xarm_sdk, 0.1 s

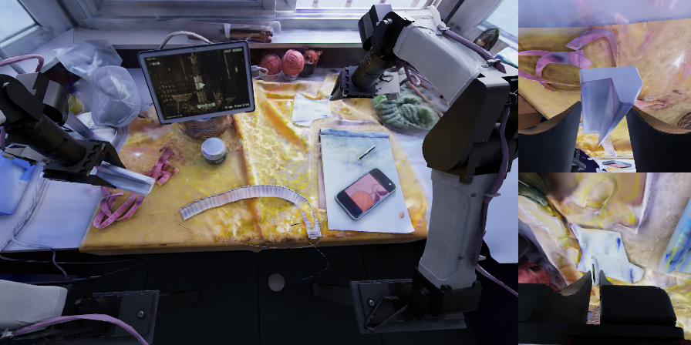R 535 -251 72, 26 1 -96, -96 13 -26, 9. L 295 342 67, 0 0 -100, 99 -17 -1, 51. Camera 55 4 547, 44 -3 -90, -4 -100 2
right.set_servo_cartesian([535.4, -250.8, 72.5, -164.8, 2.2, -97.0])
right.set_gripper_position(84)
left.set_servo_cartesian([294.9, 342.3, 66.9, -179.7, -0.2, 80.3])
left.set_gripper_position(499)

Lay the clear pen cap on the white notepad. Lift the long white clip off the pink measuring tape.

right.set_servo_cartesian([535.6, -250.0, 69.3, -165.3, 2.4, -97.0])
right.set_gripper_position(0)
left.set_gripper_position(100)
